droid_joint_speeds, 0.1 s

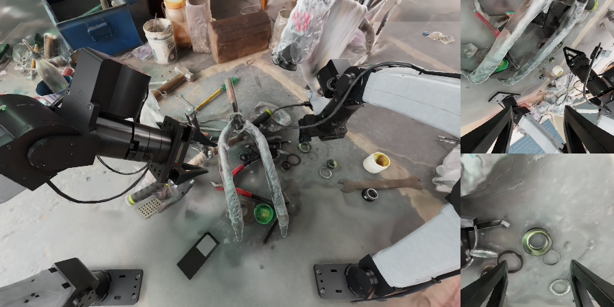R joints 8 108 79 -55 0 2, 370 -262 68, 12 1 -99, 9 -100 0, 66. L joints -35 75 66 -42 30 -99, 228 43 225, 15 -73 -67, 75 -36 56, 53. Camera 56 0 551, 48 -2 -88, -2 -100 1

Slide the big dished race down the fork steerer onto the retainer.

[0.00, 0.04, -0.07, 0.11, 0.00, 0.00, 0.32, 0.00, 0.00, 0.00, 0.00, 0.00, 0.00, 0.46]
